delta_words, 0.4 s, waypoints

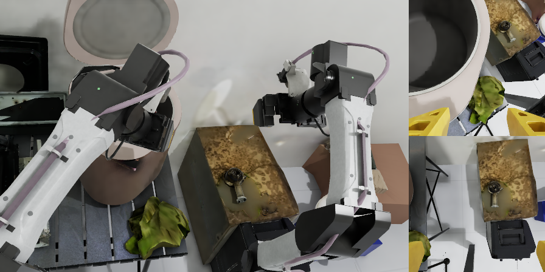R 344 595 604, -8 89 45, 98 -1 21, 94. L 52 587 488, 33 81 49, 93 -20 -30, 47. Camera 895, 21 74 64, 96 -27 0

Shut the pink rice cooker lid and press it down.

R right 0 tipaway 0 open 1 L left 37 up 48 away 33 tipaway 8 tipright 12 close 10
